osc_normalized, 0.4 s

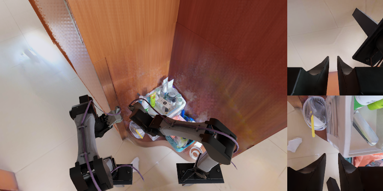R 239 41 320, 62 19 -76, 54 -81 24, 21. L 159 271 382, 10 -23 -97, -89 -46 2, 13. Camera -146 43 1160, 57 1 -82, -1 -100 -2

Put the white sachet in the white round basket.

[0.232, -0.244, 0.114, 0.082, 0.008, 0.109, 0.05, 0.000, 0.000, 0.000, 0.000, 0.000, 0.000, 0.72]
